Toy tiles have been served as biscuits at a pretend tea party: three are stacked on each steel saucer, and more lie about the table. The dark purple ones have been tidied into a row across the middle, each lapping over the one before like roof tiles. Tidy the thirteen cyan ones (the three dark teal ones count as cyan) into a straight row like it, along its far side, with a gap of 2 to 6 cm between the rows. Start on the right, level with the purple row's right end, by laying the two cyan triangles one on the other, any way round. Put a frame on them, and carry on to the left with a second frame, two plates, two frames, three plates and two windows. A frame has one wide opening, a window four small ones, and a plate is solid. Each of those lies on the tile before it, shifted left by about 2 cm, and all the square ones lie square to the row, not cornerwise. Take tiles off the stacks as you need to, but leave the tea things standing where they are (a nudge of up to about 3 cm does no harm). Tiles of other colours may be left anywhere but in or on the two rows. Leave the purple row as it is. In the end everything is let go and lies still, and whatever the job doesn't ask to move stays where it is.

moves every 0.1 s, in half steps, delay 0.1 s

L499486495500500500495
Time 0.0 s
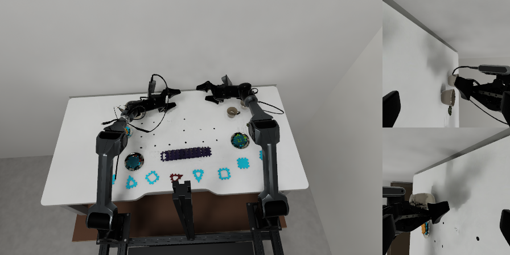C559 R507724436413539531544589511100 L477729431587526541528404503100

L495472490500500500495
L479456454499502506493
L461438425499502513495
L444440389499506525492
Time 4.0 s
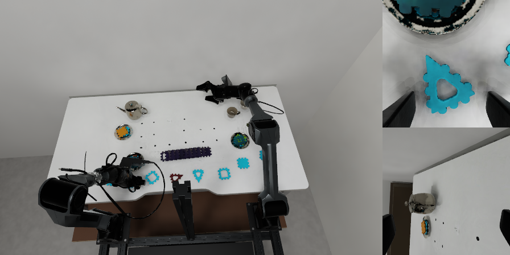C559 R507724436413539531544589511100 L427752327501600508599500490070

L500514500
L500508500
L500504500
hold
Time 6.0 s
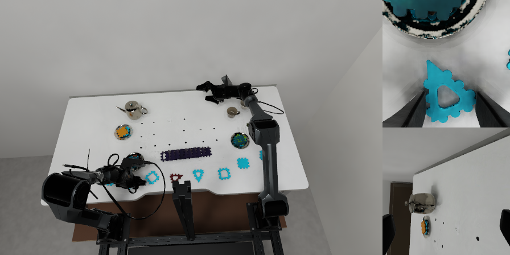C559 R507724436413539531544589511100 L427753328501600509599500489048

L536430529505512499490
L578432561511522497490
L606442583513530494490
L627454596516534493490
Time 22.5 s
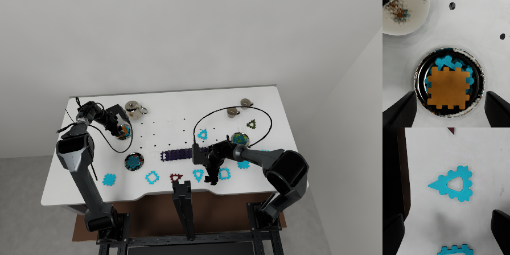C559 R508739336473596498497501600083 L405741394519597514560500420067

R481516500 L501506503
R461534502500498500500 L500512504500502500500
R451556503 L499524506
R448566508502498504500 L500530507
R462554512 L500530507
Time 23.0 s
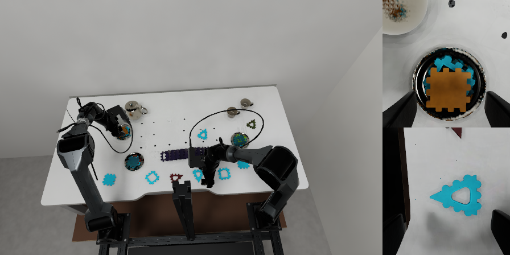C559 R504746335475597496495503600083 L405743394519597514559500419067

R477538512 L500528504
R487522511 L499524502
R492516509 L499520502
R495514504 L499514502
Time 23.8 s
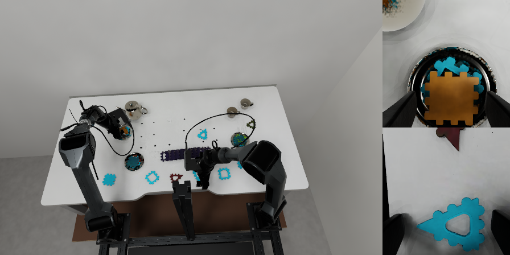C559 R499755336472596498494501600083 L405749395519597514559500419067

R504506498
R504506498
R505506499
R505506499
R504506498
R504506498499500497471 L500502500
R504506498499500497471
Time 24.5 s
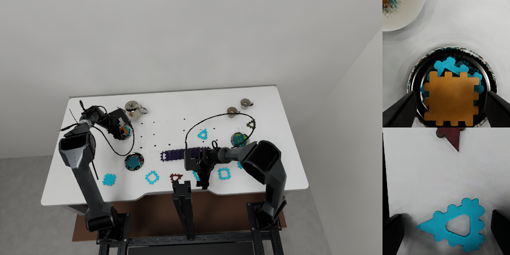C559 R499755336472596498494501600076 L405750395519597514559500419067

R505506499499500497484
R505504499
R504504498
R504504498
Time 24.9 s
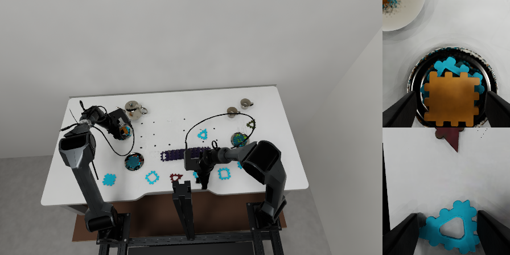C559 R499755337472596498495501600054 L405750395519597514559500419067

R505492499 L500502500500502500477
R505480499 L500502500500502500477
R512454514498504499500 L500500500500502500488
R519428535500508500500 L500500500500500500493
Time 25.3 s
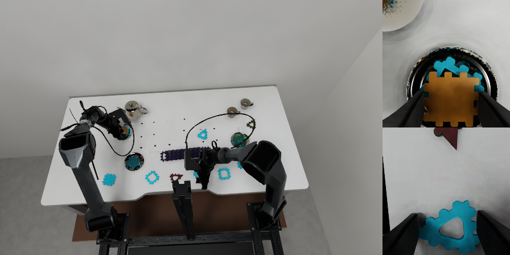C559 R500754337473596498496501600054 L405750395519597514558500419052

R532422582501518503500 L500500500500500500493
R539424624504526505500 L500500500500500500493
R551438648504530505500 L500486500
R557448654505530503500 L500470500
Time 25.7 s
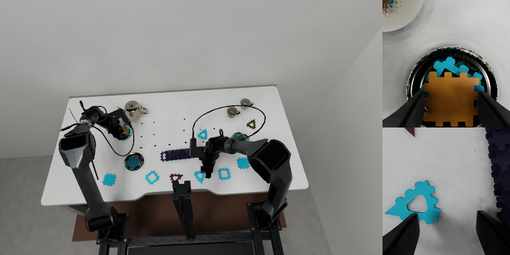C559 R506746350474596500507502600054 L405750395519597514558500419052

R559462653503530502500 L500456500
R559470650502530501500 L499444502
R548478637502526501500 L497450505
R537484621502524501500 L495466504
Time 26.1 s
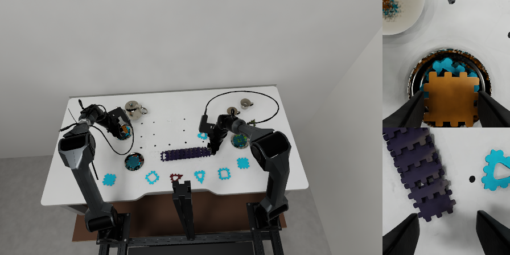C559 R515743375473596505524501597054 L405746395520597514558499419052

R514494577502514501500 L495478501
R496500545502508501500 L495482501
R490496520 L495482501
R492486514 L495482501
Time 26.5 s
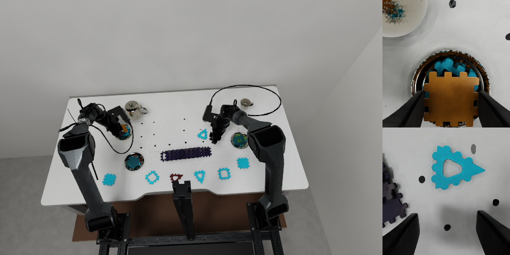C559 R519746387474596506532502595054 L405745395520597514558499419052

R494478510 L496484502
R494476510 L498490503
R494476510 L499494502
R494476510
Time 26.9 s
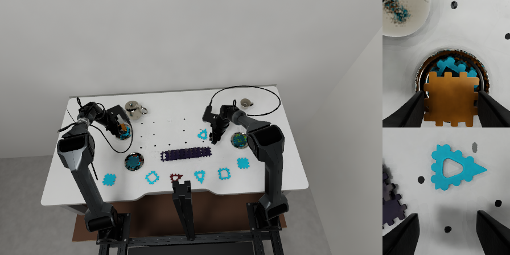C559 R519747387475597506532503595054 L405743395519597514558500419052

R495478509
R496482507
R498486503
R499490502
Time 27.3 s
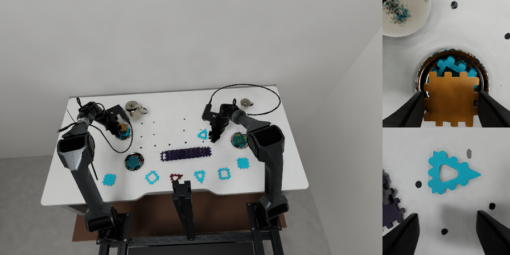C559 R518745388474596507533502594054 L405743395519597514558501419052

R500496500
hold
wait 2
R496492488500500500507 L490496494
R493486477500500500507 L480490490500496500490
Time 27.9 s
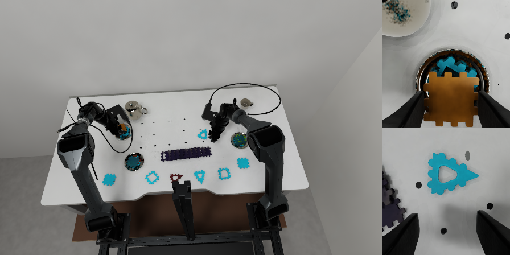C559 R518744388474596508533501594055 L405743395519597515558501419052

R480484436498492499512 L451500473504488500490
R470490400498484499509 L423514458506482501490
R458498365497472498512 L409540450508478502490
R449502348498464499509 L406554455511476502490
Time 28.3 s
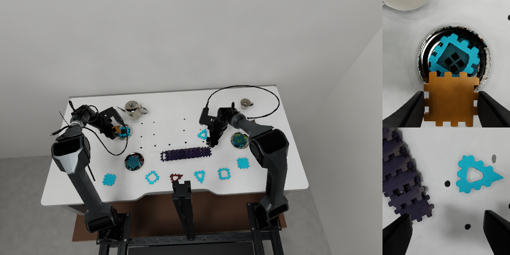C559 R514740377474596506527502596070 L397743390518597517564502423052

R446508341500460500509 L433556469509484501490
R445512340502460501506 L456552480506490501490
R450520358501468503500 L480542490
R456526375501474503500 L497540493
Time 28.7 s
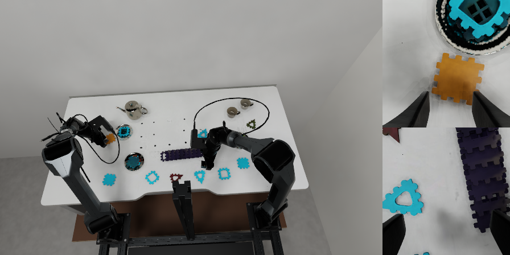C559 R505740349474597499503502600081 L385749385514596523571507430042

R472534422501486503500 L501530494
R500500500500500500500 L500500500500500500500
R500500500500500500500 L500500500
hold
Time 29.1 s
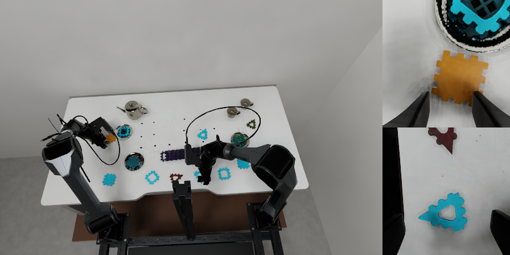C559 R501742338473596497495502600081 L384751385514596524571507429042

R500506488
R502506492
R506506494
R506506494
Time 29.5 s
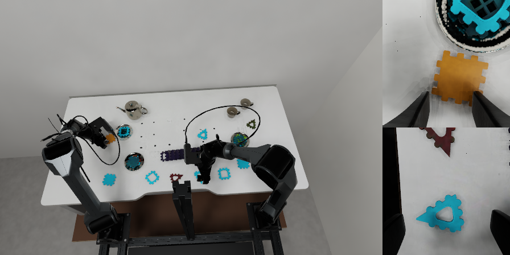C559 R500742338473596497494501600081 L384751385514596524571507429042

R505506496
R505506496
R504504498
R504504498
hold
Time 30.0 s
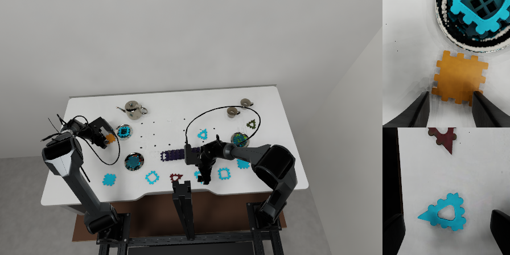C559 R501743338474596497494502600081 L384751385514596524571507429042

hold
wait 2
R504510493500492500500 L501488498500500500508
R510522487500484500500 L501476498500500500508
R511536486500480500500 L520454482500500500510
